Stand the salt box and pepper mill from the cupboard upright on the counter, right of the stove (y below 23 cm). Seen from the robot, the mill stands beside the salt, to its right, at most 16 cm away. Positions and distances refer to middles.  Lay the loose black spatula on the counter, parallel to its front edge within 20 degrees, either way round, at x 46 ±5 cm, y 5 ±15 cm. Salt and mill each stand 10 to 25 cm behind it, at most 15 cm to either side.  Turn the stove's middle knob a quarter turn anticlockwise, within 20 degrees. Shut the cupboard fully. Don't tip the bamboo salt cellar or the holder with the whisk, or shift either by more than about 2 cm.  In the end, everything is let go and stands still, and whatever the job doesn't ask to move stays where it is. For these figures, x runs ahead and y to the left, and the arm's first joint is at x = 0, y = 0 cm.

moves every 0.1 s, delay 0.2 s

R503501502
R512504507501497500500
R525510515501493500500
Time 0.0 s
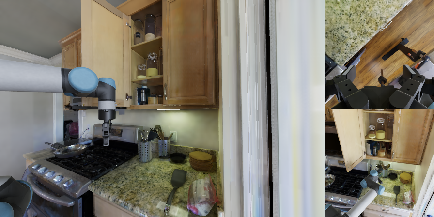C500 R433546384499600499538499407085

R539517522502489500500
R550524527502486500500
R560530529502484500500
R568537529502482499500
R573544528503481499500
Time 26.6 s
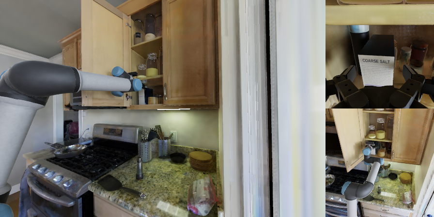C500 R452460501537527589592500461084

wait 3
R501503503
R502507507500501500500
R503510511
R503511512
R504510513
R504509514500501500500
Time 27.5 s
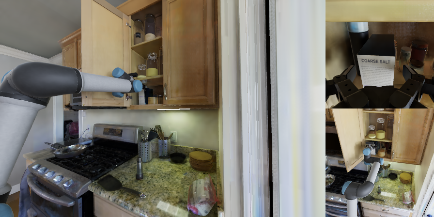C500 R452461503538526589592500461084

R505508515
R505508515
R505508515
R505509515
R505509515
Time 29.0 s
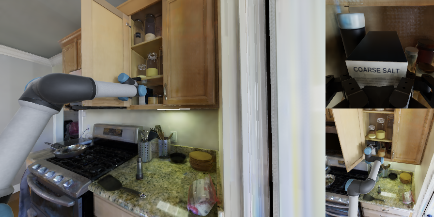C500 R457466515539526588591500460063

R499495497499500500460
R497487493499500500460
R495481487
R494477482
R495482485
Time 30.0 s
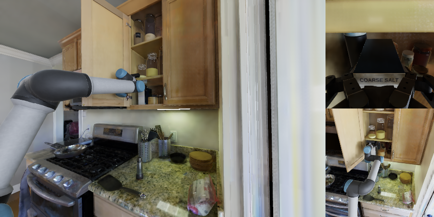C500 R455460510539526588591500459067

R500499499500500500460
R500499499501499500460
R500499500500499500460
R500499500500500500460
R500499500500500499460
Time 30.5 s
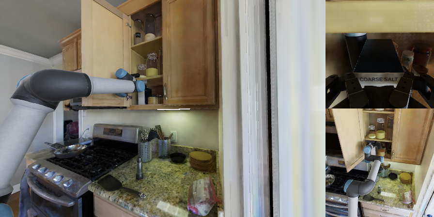C500 R455460510539527588592500460060

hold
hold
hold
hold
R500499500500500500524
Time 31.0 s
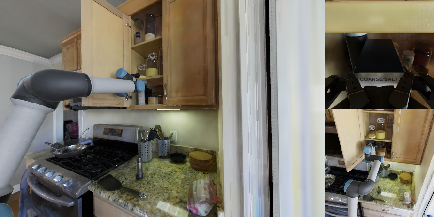C500 R455460510538527588592500460060

R500499500500500500524
R500499500500501500524
R500500500500500500519
R500501500500500500507
hold
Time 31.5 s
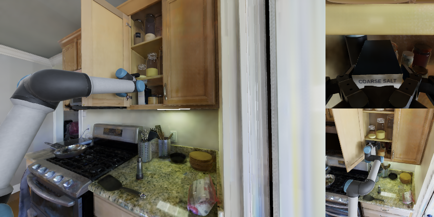C500 R455459510539526588592500460081

hold
hold
hold
hold
hold
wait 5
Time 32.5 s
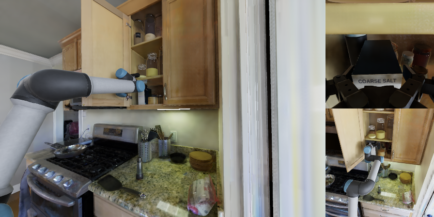C500 R455460510539526588592500460084

R500504502
R501509504
R502512505
R502513506
R502514506
R502515507
R502513506
R502510505
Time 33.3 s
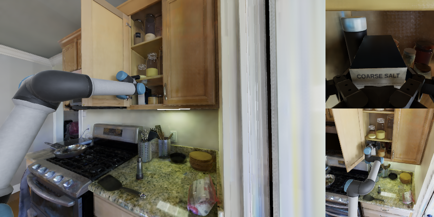C500 R456465512539526588592500460084

R502506503500500500460
R501504502500500500460
R501503502500500500460
R501503502500500501460
R501503502499500501460
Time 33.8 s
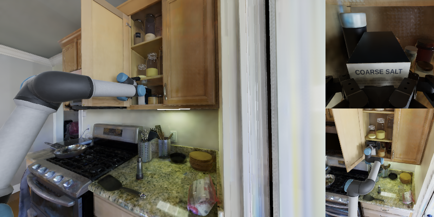C500 R456466512539526589592500460066

R501503502499500500460
R500496497499500500460
R499488493500500500460
R497482486
R495476482
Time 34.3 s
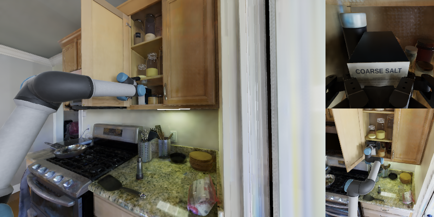C500 R456466512538527588592500460061

R496479485
R498485491
R500490496
R500490496
R500489496
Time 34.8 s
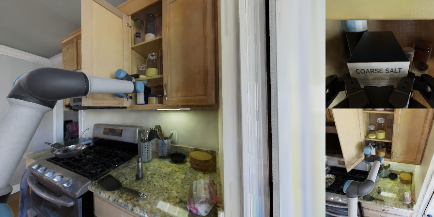C500 R454462508538528588592500460061

R500490496
R500492497
R500494498
R500495498
R500497499
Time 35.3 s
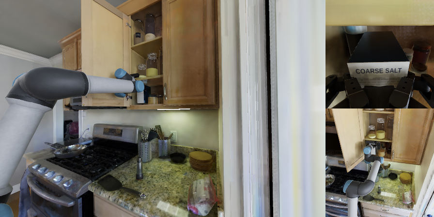C500 R454461508538527588592500460061

R500497499
hold
hold
hold
hold
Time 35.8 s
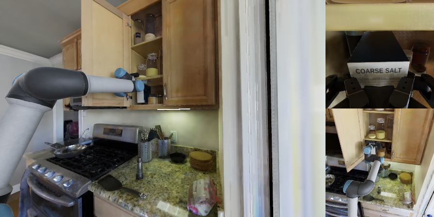C500 R454460507538526588592500460061

R497499496
R490497483500501500490
R480495465500503500490
R470495446500504500490
R463498431500505500490
R459504419500505501490
R458511411500506501490
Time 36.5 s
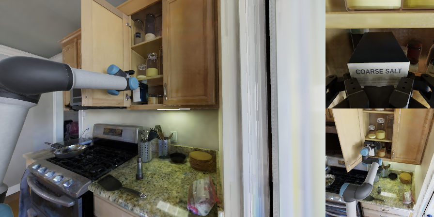C500 R447457493542526587590500457061

R459519408500506500490
R462526410500507500490
R467531417500506500490
R473531429500505500490
R481529445499504500490
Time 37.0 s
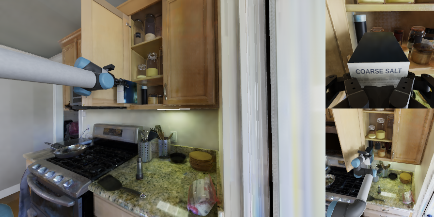C500 R427465449551526582585500447061

R488520467
R495512486
R498506498
R500505501
R500505501
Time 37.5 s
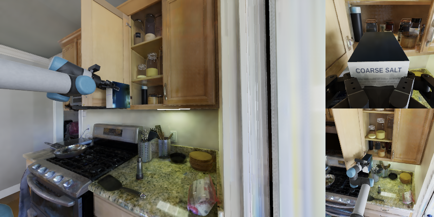C500 R421472434554526580583500444061

R500505501
R500505501
R500503501
R500502501
R500502501
R501504503
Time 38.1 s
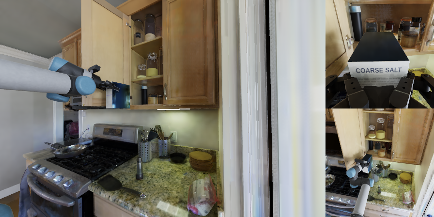C500 R421472434554526580583500444061

R503511510
R507521520
R510534530
R512546538500501500490
R513559542
R514569543500502500490
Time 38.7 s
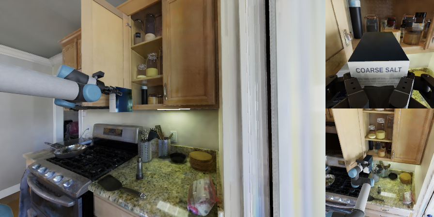C500 R424481442554526580583500444061

R513579541
R511587538500502500490
R508593531500502500490
R505597523
R502598514499502501490
